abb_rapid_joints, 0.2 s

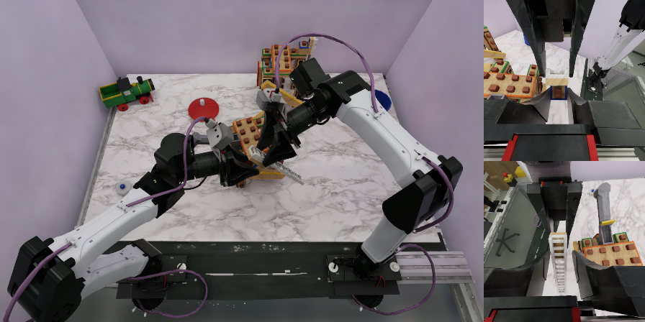R joints 30 100 103 -74 -64 -54, 229 -9 275, -34 84 -41, 93 25 -26, 49. L joints -36 62 37 20 39 -10, 212 18 246, 25 -96 -6, -93 -26 24, 31. Camera -107 49 848, 48 -1 -88, -1 -100 0
T_ROB_R: MoveAbsJ [30.3,99.9,103.0,-74.0,-64.2,-53.7], vmax, fine, tool0;
T_ROB_R: g_MoveTo 49.1;
T_ROB_L: MoveAbsJ [-36.3,62.0,36.8,20.0,39.4,-10.1], vmax, fine, tool0;
T_ROB_L: g_MoveTo 30.9;

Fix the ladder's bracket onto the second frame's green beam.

T_ROB_R: MoveAbsJ [29.1,102.1,107.2,-79.5,-64.9,-57.7], vmax, fine, tool0;
T_ROB_R: g_MoveTo 49.5;
T_ROB_L: MoveAbsJ [-36.1,62.3,36.6,20.2,39.8,-10.1], vmax, fine, tool0;
T_ROB_L: g_MoveTo 0.0;
